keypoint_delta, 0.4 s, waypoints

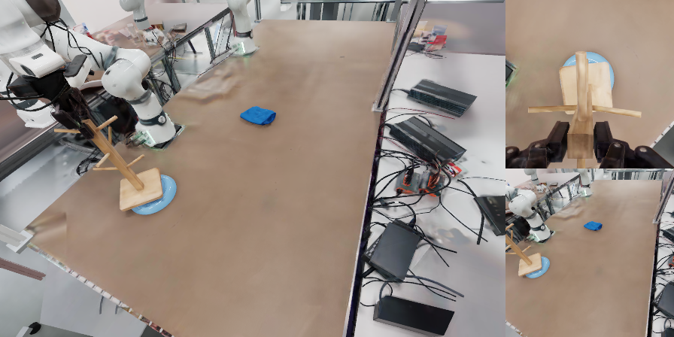R -524 374 517, 0 100 0, 27 0 -96, 25. Camera 734, -9 76 65, 99 11 0

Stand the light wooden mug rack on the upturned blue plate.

R516497505506500476494500525
